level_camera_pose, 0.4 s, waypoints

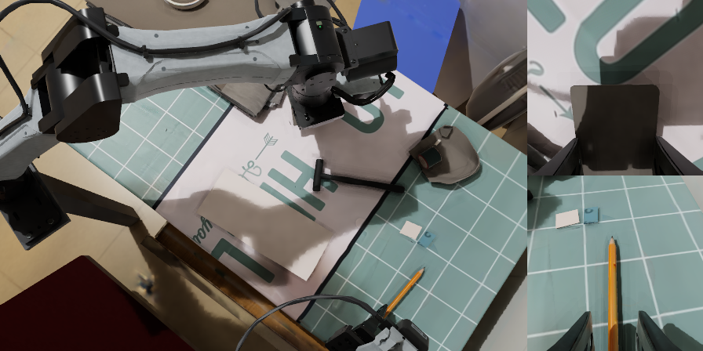R 183 782 -89, 56 55 61, 74 -1 -67, 29. L 75 781 237, 9 100 3, 30 0 -95, 45. Camera 822, 0 99 16, 100 0 0
R546696228556555561574499433029 L519695309509600503530500405045

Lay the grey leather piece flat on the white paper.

L520691309513599504530500405042
